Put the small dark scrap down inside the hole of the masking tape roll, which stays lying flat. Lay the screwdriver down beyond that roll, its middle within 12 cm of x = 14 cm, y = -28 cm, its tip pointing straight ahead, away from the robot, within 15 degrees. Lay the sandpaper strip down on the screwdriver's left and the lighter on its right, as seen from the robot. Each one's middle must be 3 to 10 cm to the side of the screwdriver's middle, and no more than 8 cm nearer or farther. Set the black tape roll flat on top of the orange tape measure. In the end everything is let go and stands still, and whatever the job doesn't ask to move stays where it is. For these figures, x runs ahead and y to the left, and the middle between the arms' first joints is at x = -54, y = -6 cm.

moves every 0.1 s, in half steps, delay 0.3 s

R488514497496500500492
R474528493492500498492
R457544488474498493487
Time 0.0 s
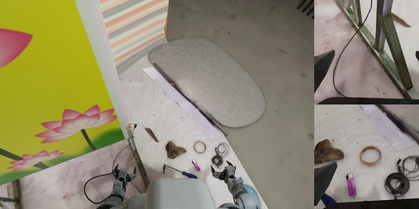C563 R598830318479558579596499526102e624740183 L460834316511560579599502485102e436754173

R449550486459496490491
R444540497457488488487
R444540497457482488491
R446538499465472486487
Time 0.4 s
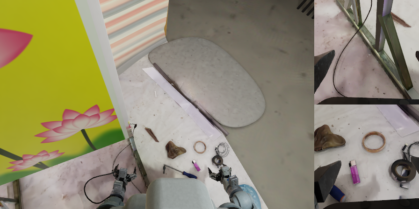C563 R594839315482570569596499526091e625743187 L460834316511560579599502485102e436754173

R448540499471466487491e592480662
R452548494477458489487e594460670
R465554488485448485490
R453556484490448492486
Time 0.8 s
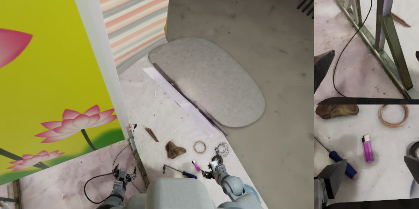C563 R582848313481588542592501540076e633750204 L460834316511560579599502485102e436754173

R457554488494450494491e506510582
R461554490498450496492e500514574
R461556488498448498500
R459564488498456498500
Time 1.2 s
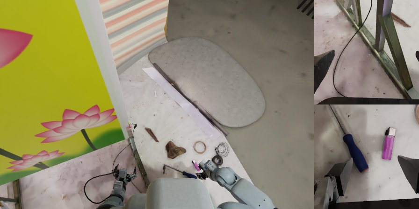C563 R573858311475593526572500570061e643747229 L460834316511560579599502485102e436754173

R457568490500464500500
R472560491498482500500
R490550494
R498528500
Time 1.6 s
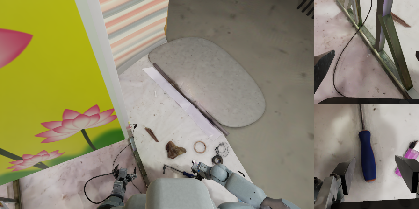C563 R564870309469594516544499590056e641751241 L460834316511560579599502485102e436754173

R500510500
hold
hold
hold
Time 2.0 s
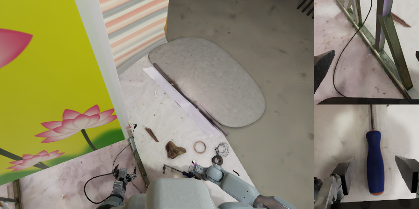C563 R561878307469594513539500592056e637757244 L460834316511560579599502485102e436754173

R498512502
R498524502
R498534498
R500538500500502500500
R502532500
R504524498
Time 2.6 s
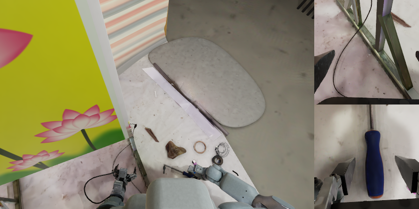C563 R561881308469594513539500592056e636758244 L460834316511560579599502485102e436754173

R502512496500500500460
R500506498500500500460
R500502498500500500460
R500502498500500500474
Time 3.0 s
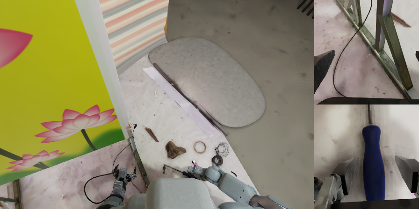C563 R561886308469594514540500592050e634761244 L460834316511560579599502485102e436754173

R498502496500500500477
R498502496500500500477
R500502496500500500477
hold
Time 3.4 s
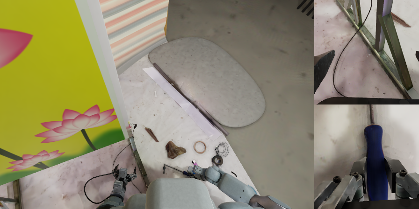C563 R561886308469594514540499592023e634761244 L460834316511560579599502485102e436754173

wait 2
R500478498
R500456498
R500424534500508500490
R499406564500516500490
R499420614504534502490
R503446640504552502490
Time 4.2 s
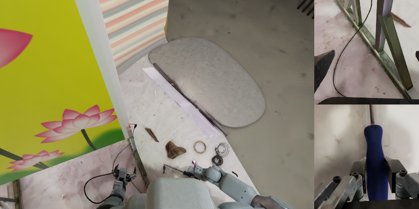C563 R562881308470594514541500591023e636759244 L460834316511560579599502485102e436754173

R503472650504560502490
R519486655502560496490e486474631
R522494659502560494490e463496614
R514494658504556496490
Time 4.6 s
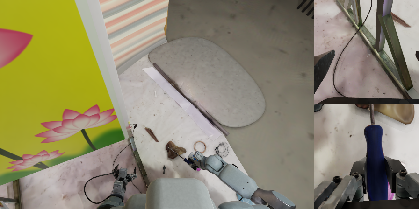C563 R561868328473594522566502575023e635758252 L460834316511560579599502485102e436754173

R509502652504558498490
R511508650502560500490
R513530640502558500490e403538575
R516552631502556500490e390526583
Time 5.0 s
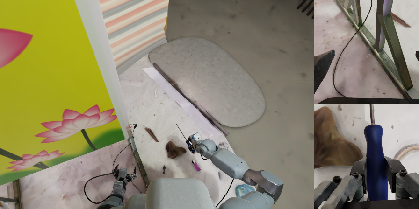C563 R564868358487594531591499540023e627758273 L460834316511560579599502485102e436754173

R518568583500534498490
R516574541500516498490
R519558511498506496490
R512536503
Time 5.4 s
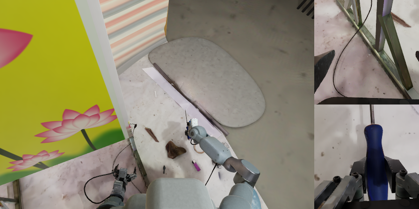C563 R564875383498594535600500504023e608767286 L460834316511560579599502485102e436754173

R504512508500500500523e497488516
R502502506502500500523e505484516
R504496504502500500519
R508498502500500500506
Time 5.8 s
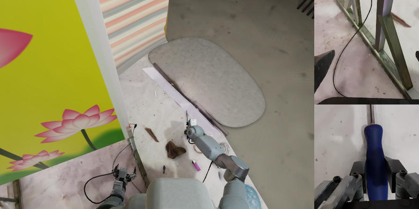C563 R565886386501594534600499499024e599768291 L460834316511560579599502485102e436754173

R504498504
R502498504
hold
hold
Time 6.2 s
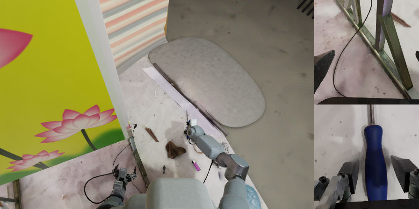C563 R566886386501594535600499499044e600767292 L460834316511560579599502485102e436754173

hold
R500478500
R500460500
R468438502504496502500
R436424499504492502500
R390438493510476506500e514482509
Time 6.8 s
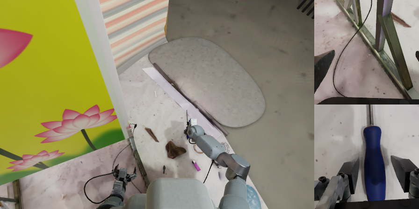C563 R566884386501594534600499499045e601766292 L460834316511560579599502485102e436754173

R370458494516464507500e505482516
R369482486516458505500
R367492486516460505500
R361498487516460507500
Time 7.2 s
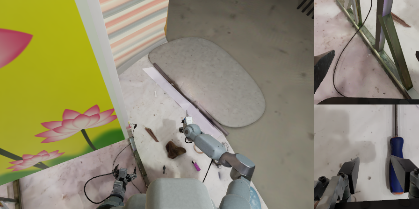C563 R552871386496592540600501509045e605764292 L460834316511560579599502485102e436754173

R363502487516460507500
R371512486516460505500
R373520488516460505500
R397544489512470503500
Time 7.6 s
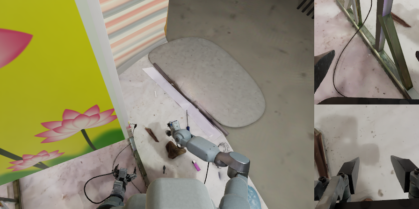C563 R524869384479586547592502538045e600764295 L460834316511560579599502485102e436754173

R422562494508480502500
R466566494502492500500
R496560496
R512536501
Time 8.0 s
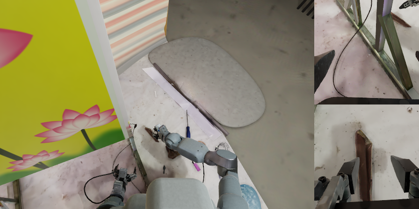C563 R499874383462579549580501560045e588766299 L460834316511560579599502485102e436754173

R506514498
hold
hold
hold
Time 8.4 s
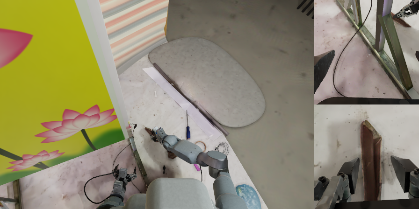C563 R497883383462579548579500562045e579769298 L460834316511560579599502485102e436754173

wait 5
R500506500
R500512500
R502514500
R504514500500498498500
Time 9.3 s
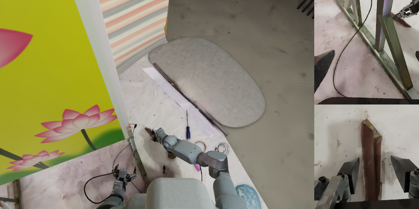C563 R497883382462579548579500562045e579769298 L460834316511560579599502485102e436754173

R502512502
R502510500
R502510500
R504512500
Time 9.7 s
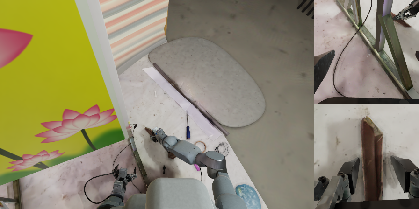C563 R497885382462579548578500562045e577770298 L460834316511560579599502485102e436754173

R502510500
R504510500
R502510500
R502510500
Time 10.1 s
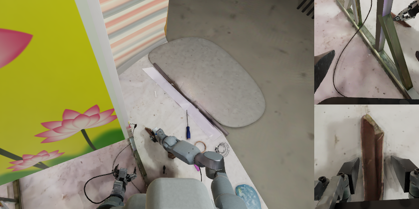C563 R497887382462579548578500562045e575770298 L460834316511560579599502485102e436754173

R504512498
R500500500
R500500500500500500500
hold
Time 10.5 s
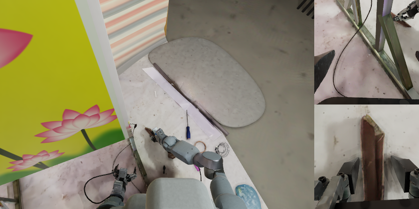C563 R496888383461578549578500562045e573770298 L460834316511560579599502485102e436754173

R504502500
R504502500500500500495
R504502500500500500495
R504502500500500500493
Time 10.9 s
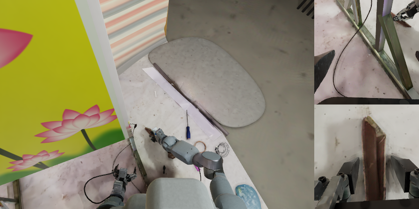C563 R495887383461578549578500563045e573770298 L460834316511560579599502485102e436754173

R504502502500500500493
R504502502500500500493
R504502500500500498493
R502502500500500498493
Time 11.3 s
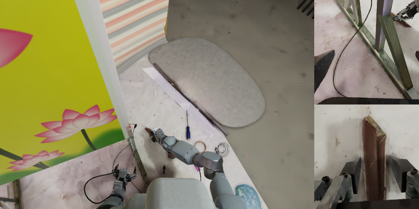C563 R495888383461578549578500563039e573770298 L460834316511560579599502485102e436754173

R502502500500500500493
R502502500500500500493
R504502500500500500495
R502502500500500500495
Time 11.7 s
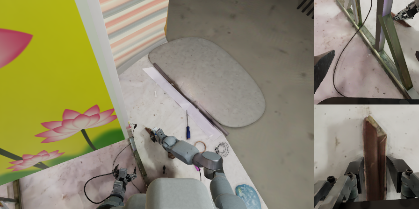C563 R495888383461578549578500563032e573770298 L460834316511560579599502485102e436754173

R502502500500500500506
R502482500
R502462500
R518428509500506502500
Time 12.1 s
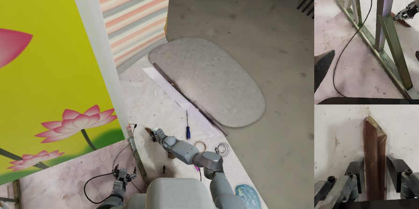C563 R495888383461578549578500563032e574770298 L460834316511560579599502485102e436754173

R529404519502510504500
R564416531502526504500
R588438534502538504500
R604466533500542504500e552516457
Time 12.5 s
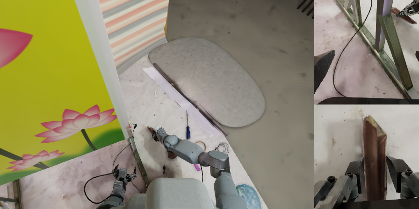C563 R501880383464579549580499560032e583768298 L460834316511560579599502485102e436754173

R612484531500544504500e536522456
R616498532500546504500
R616508534502546502500
R604532535502542502500
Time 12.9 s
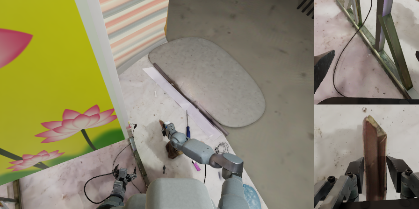C563 R522871390479579558593498537032e596767294 L460834316511560579599502485102e436754173

R595556527500540502500
R555564515498524502500e452526492
R522562507500510500500e448522497
R506546502
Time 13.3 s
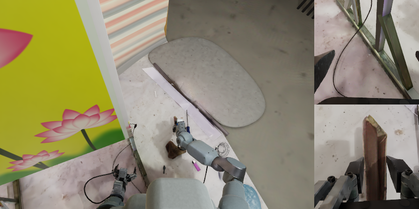C563 R545875397497578563600499506032e596771289 L460834316511560579599502485102e436754173

R502530500
R500510502500500502514
R494502502500500502512
R494498504500500502509
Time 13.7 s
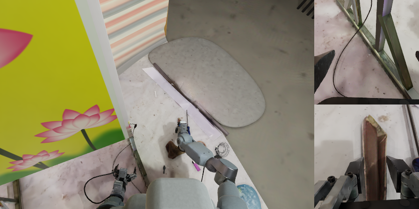C563 R550886398502578562600499498032e588774289 L460834316511560579599502485102e436754173

R494496504
R490494504
R490494504
R492494504
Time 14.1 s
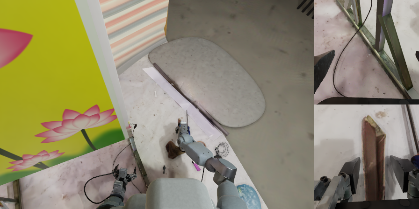C563 R551887397502579562600499498043e587774289 L460834316511560579599502485102e436754173

R494496504
R496498502
hold
hold
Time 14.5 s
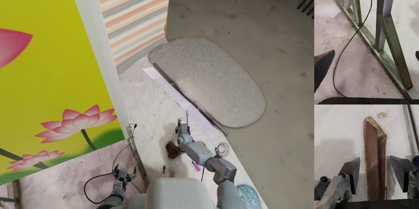C563 R550887398501578562600499498043e587774289 L460834316511560579599502485102e436754173

hold
R500480500
R500458500
R491434472
R477420445498502500500
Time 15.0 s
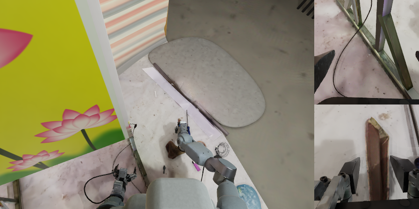C563 R550886398501578562600500498043e588774289 L460834316511560579599502485102e436754173

R451440406490502502500
R436458385486504505500
R438480371482504505500
R444492371482506505500e501534434
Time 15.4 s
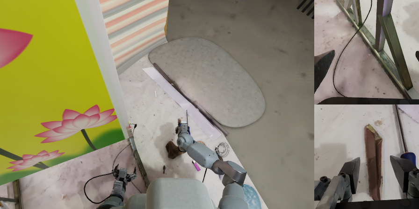C563 R549874391504580560600498496043e598774284 L460834316511560579599502485102e436754173

R448498372484506503500e489538430
R444502367482508505500
R440502367480506505496
R442500371482506503500
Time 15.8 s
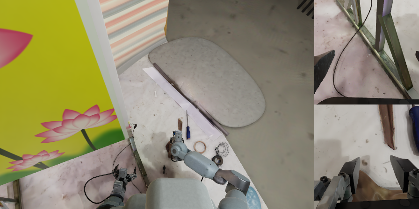C563 R539870366505586551600499491043e601778274 L460834316511560579599502485102e436754173

R444506371482506503500
R444514369482506503500e467530434
R452536384486506503500e465526436
R459552398490504502500
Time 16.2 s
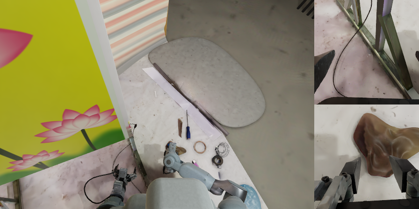C563 R528870341506592539599499485040e597784263 L460834316511560579599502485102e436754173

R483556441
R495554472
R504532496
R504512496
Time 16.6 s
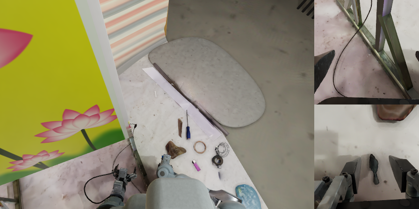C563 R519877320506595531598500482040e592788253 L460834316511560579599502485102e436754173

hold
hold
hold
R500514496
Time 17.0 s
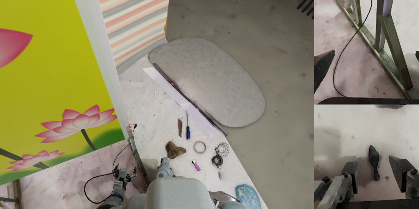C563 R519882318506595530598499482040e590788252 L460834316511560579599502485102e436754173

R498526496
R500526494
R502520496
R502512498
R502510498
R500506498500500500460
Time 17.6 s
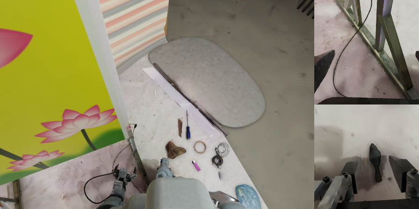C563 R519886318506595531598500482040e589789252 L460834316511560579599502485102e436754173

R500504498500500500460
R500502498500500500472e505496512
R500502498500500500485e505496512
R506502502500498498485
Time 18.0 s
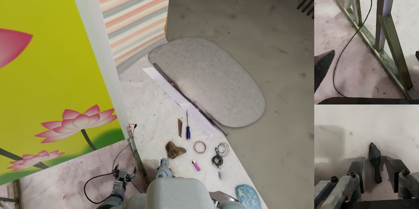C563 R519887318506595531598500482022e589789252 L460834316511560579599502485102e436754173

R508502502500500498485
R506502502
R506502500
R504500500
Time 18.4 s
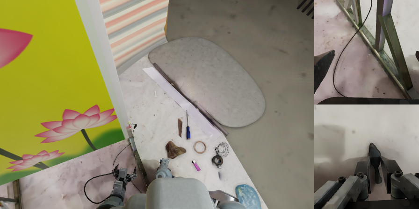C563 R518887318506595531598500482015e589789254 L460834316511560579599502485102e436754173

R504500500
hold
hold
hold
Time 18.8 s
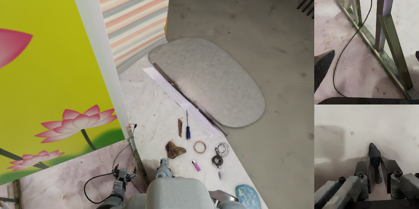C563 R519887318506595531598500482015e589788254 L460834316511560579599502485102e436754173

R500478498
R502454500
R521428521500494502490
R546412538500488504490
R585428568504478502490
R598448581504468504490
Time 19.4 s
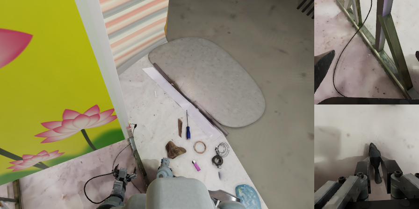C563 R521882317507595529599498483015e593787254 L460834316511560579599502485102e436754173

R614472583502464502490
R616482585504464500490
R618490582502464500490
R622496580502464500490e577408550
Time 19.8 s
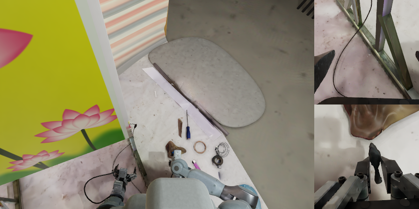C563 R539872329500596530600499502015e611778258 L460834316511560579599502485102e436754173

R626502582502466498490e563408555
R628508580502464496490
R614526571500472498490
R607544563500480496490
